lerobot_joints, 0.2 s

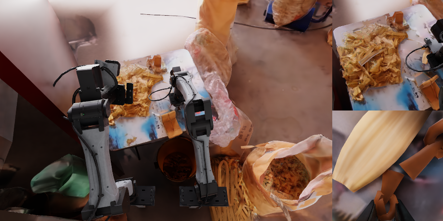R joints 13 139 116 -67 0 -2, 456 -58 14, 0 0 -100, 25 -97 0, 18. L joints 10 73 104 -71 12 10, 307 178 399, 77 -7 -63, -10 -100 -1, 98. Camera -101 0 974, 48 1 -88, 1 -100 0
{"right_j1.pos": 12.6, "right_j2.pos": 138.8, "right_j3.pos": 115.8, "right_j4.pos": -66.9, "right_j5.pos": 0.1, "right_j6.pos": -2.0, "right_grip.pos": 19, "left_j1.pos": 10.2, "left_j2.pos": 72.8, "left_j3.pos": 103.5, "left_j4.pos": -70.8, "left_j5.pos": 11.8, "left_j6.pos": 10.3, "left_grip.pos": 100}

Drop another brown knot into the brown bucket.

{"right_j1.pos": 12.0, "right_j2.pos": 126.9, "right_j3.pos": 105.3, "right_j4.pos": -61.6, "right_j5.pos": 0.2, "right_j6.pos": -2.6, "right_grip.pos": 14, "left_j1.pos": 10.2, "left_j2.pos": 72.8, "left_j3.pos": 103.5, "left_j4.pos": -70.8, "left_j5.pos": 11.8, "left_j6.pos": 10.3, "left_grip.pos": 100}
